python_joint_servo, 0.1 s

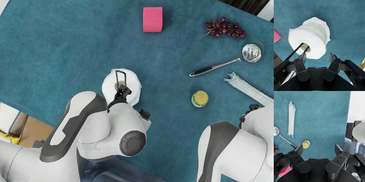R joints -1 -40 0 -153 1 113 44, 334 -251 313, 1 1 -100, -100 -1 -1, 85. L joints 8 -34 -57 -173 10 152 -2, 296 131 133, 35 40 -85, -94 15 -32, 64. Camera 156 -22 1254, 17 8 -98, 42 -91 0
right.servo_j([-0.019, -0.705, 0.008, -2.665, 0.015, 1.966, 0.766])
right.gripper.move(0.085)
left.servo_j([0.146, -0.587, -0.989, -3.026, 0.176, 2.655, -0.039])
left.gripper.move(0.064)

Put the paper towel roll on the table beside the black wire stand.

left.servo_j([0.209, -0.544, -1.035, -3.014, 0.196, 2.690, -0.068])
